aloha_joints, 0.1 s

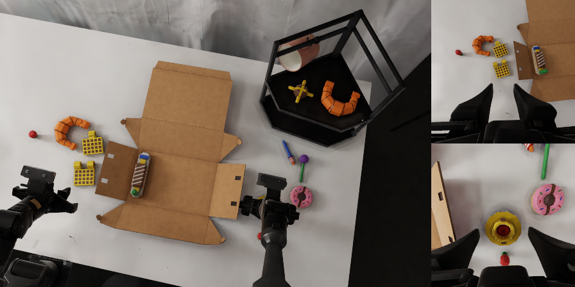R joints 6 94 -50 1 39 2, 307 -276 45, 17 0 -99, 1 -100 0, 99. L joints -1 52 -35 -5 46 6, 223 282 162, 50 -3 -86, -7 -100 0, 44. Camera 122 -165 1272, 27 6 -96, 21 -98 0
[-0.023, 0.907, -0.608, -0.092, 0.804, 0.103, 0.44, 0.113, 1.638, -0.867, 0.024, 0.687, 0.035, 0.99]

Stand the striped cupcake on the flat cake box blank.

[-0.023, 0.907, -0.608, -0.092, 0.804, 0.103, 0.43, 0.115, 1.655, -0.854, 0.026, 0.650, 0.034, 1.00]
